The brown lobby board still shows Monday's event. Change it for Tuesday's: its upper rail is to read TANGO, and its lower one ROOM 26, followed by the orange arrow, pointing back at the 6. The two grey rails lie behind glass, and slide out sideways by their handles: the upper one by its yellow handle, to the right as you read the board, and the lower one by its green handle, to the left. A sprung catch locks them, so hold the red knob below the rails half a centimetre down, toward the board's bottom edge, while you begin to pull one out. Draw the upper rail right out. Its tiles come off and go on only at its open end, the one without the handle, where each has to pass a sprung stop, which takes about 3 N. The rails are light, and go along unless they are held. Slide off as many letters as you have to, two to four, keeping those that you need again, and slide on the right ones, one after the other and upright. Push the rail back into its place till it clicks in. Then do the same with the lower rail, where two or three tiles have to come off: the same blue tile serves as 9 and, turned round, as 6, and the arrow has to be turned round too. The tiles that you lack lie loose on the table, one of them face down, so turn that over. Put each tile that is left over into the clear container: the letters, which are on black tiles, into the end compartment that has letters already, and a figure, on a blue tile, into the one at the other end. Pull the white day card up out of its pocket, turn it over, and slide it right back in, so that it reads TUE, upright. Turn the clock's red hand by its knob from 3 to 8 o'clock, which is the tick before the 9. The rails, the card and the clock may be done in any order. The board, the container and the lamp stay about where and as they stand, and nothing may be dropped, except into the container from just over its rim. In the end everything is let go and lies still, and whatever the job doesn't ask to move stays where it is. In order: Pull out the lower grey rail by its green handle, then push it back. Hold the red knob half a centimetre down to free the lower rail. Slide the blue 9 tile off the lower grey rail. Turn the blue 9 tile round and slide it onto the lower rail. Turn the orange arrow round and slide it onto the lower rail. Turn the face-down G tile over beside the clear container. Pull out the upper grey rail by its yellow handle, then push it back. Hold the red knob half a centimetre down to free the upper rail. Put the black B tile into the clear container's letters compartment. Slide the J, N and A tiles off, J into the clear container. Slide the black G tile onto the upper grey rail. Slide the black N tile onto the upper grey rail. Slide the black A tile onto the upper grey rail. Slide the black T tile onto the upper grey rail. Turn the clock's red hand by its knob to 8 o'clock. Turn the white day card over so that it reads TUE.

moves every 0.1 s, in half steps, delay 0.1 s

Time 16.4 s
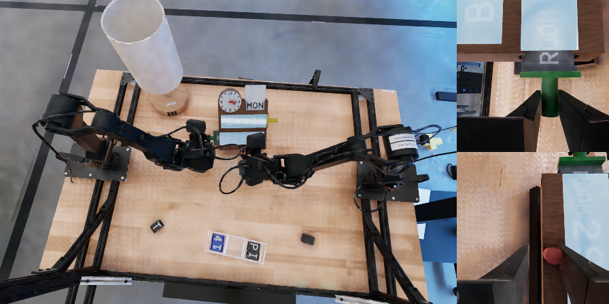C570 R514718332450561561500430571024 L486711344543561567502573432014

R499488509 L470500500
R500490506 L478500500
R502488499 L478500500
R504486494 L474500500
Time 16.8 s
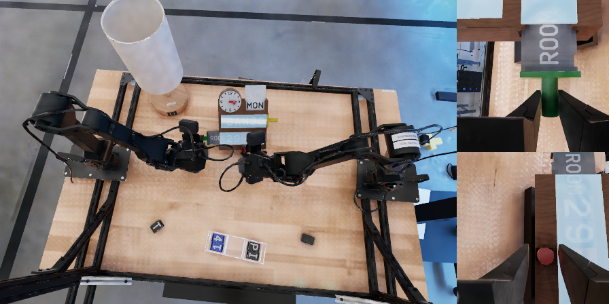C570 R514716333449562560499430572024 L480711344543561567502573431014

R506486493 L471500499
R506486493 L470500500
R506486493 L470500500
R505490496 L480500499
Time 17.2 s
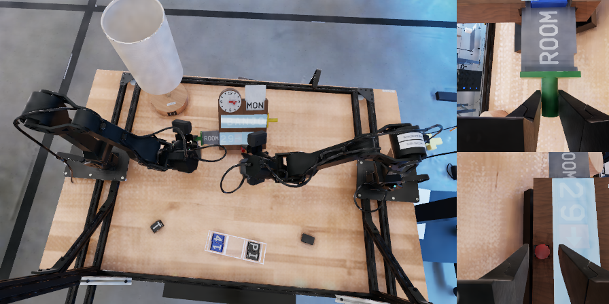C570 R514714331449562560499430571024 L475711344543561566502573431014

R505490496 L481500501
R506488493 L477500501
R506486493 L470500500
R506486493 L470500500
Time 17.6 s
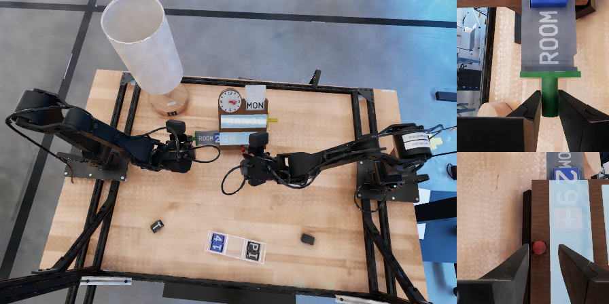C570 R515711330449562560499430571024 L469711344543561566502573431014

R506486493 L471500499
R504490494 L481498501
R502494499500500500522 L481498501
R500496500500500500522 L478498500
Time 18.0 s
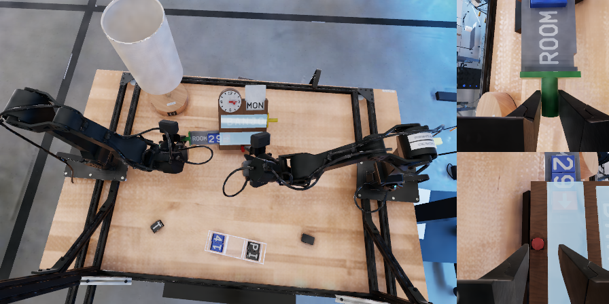C570 R516710329449562560499430571028 L465711344543561566503573431014

R501498502501500502513 L474500500
L478500498
L478500500
L481500501
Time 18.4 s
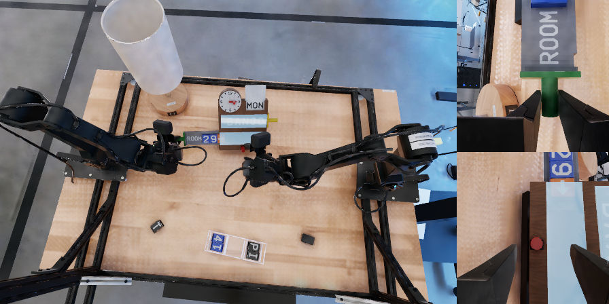C570 R516710329449562560499430571045 L460711343543561566502573431014

L486500502
L487500499
L487498499
L487498501
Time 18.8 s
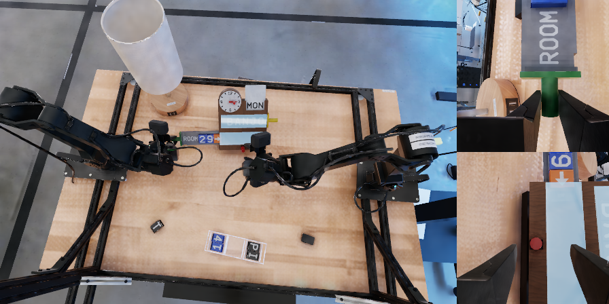C570 R516709329449561560500430571045 L456711343543561566503573431014

L489498500
L489500500
L492500501
L492500501
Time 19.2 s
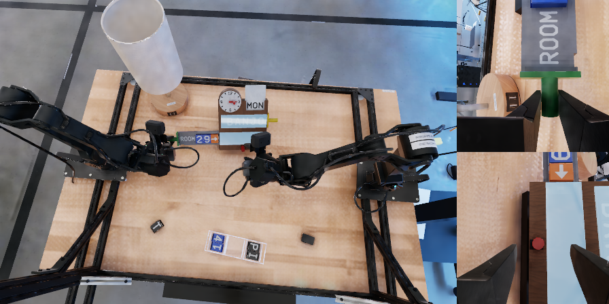C570 R516709329449561560500430571045 L454711343543561566502573431014

L494498500
L494498500
L496498500
L494498500
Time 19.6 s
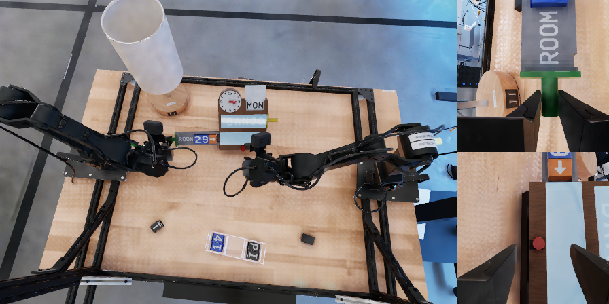C570 R516709329449561560500430571045 L453711343543562566502573431014

L496498502
L496498502
L498498501
L496498502
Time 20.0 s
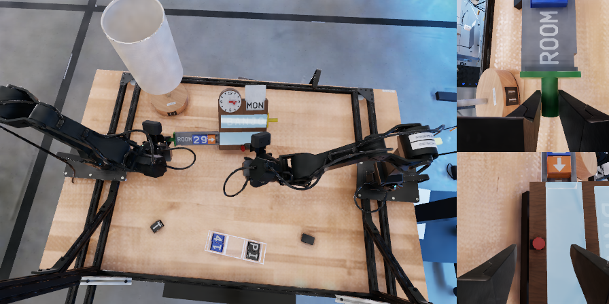C570 R516709329449561560500430571045 L452711343543562566502572431014

L496496502
L496498502
L496498502
L496498500
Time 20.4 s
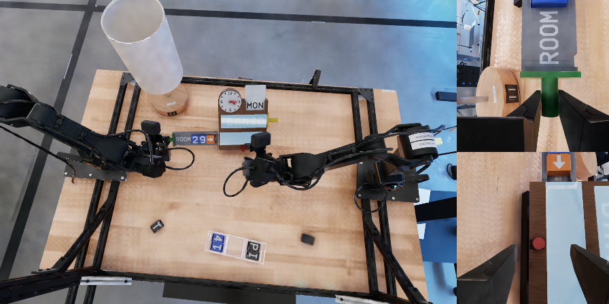C570 R516709329449561560500430571045 L451711343543562566502572431014

L496498502
L498498501
hold
hold
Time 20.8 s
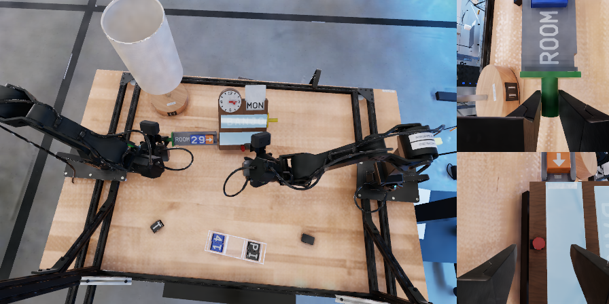C570 R516709329449561560500430571045 L450711343543562566502572431014

hold
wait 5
L500496496497500499490
L495490487492502501490
L491480478483504501490
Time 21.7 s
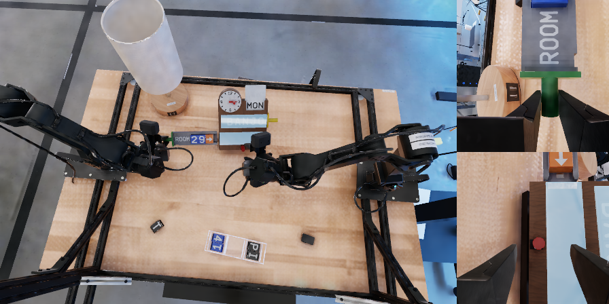C570 R516709329449561560500430571045 L450710343543562566502572430014

L486476471478504500490
L483476475479502502490
L486484482486500502490
L492492492494500500490
